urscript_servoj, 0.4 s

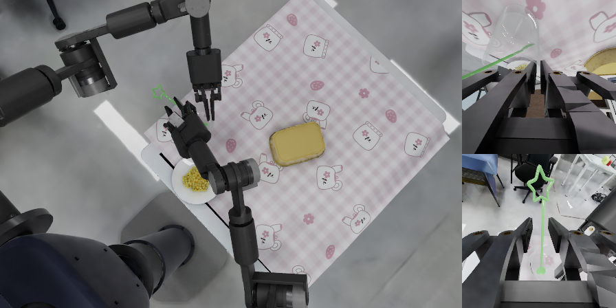R joints -53 104 44 -84 36 70 -38, 419 242 160, 20 75 -63, 97 -4 26, 27. L joints -141 -82 131 -60 -81 102 -88, 484 166 97, -45 -55 -71, 77 -64 0, 6. Camera 332 -73 1153, 11 11 -99, 71 -70 0
servoj([-0.9219, 1.8189, 0.7757, -1.4715, 0.6358, 1.2290, -0.6703]) # right
rq_move(162) # right
servoj([-2.4536, -1.4298, 2.2898, -1.0412, -1.4138, 1.7847, -1.5435]) # left
rq_move(234) # left

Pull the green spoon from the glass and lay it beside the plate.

servoj([-0.8928, 1.8293, 0.7332, -1.3871, 0.6486, 1.1596, -0.6668]) # right
rq_move(165) # right
rq_move(255) # left
